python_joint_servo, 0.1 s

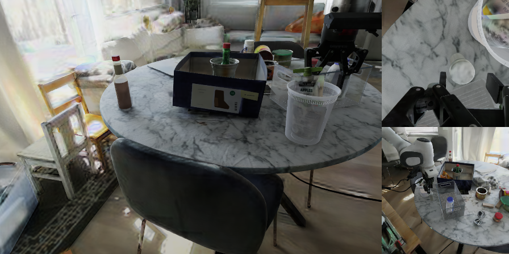R joints -19 -1 1 -148 6 144 36, 405 -127 114, -5 8 -100, 87 50 0, 57. Camera 284 565 358, 57 -65 -51, -76 -64 -3
arm.servo_j([-0.334, -0.026, 0.010, -2.589, 0.106, 2.517, 0.622])
arm.gripper.move(0.057)

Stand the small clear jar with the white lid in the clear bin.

arm.servo_j([-0.334, 0.048, 0.013, -2.601, 0.121, 2.603, 0.603])
